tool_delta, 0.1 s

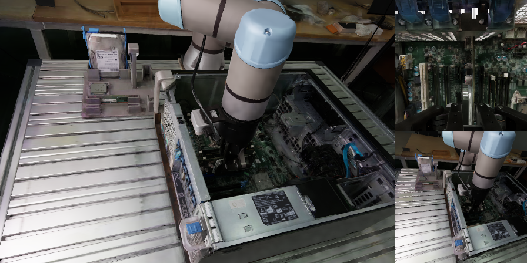R 142 435 308, 8 100 -1, -27 4 96, 16. Camera 513, 13 73 67, 98 -18 0

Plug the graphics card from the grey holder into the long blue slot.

R501500501500500500489
